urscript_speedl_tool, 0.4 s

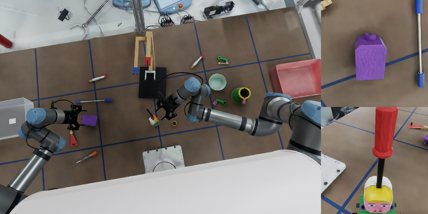R -13 1184 168, -58 70 -42, -59 0 80, 60. L -470 1179 150, 40 91 9, 13 -16 98, 81. Camera 1347, -1 98 18, 100 1 0

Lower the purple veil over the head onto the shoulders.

speedl(in_tool([0.000, 0.000, 0.000, 0.00, 0.00, 0.00]), a=5) # right
rq_move(80) # right
speedl(in_tool([0.032, -0.004, 0.072, 0.08, -0.04, -0.03]), a=5) # left
rq_move(19) # left
